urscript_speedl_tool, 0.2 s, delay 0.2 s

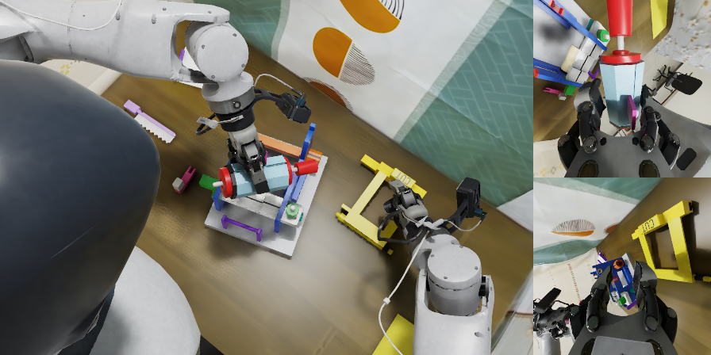R 247 955 311, -16 57 80, 26 81 -52, 36. L -18 855 304, 24 81 -54, 34 -59 -73, 62. Camera 1105, 0 94 33, 100 0 0

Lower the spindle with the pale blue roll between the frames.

speedl(in_tool([-0.003, 0.000, -0.001, 0.01, -0.01, 0.00]), a=5) # right
rq_move(177) # right
speedl(in_tool([0.016, -0.066, 0.026, 0.45, 0.04, 0.54]), a=5) # left
rq_move(211) # left
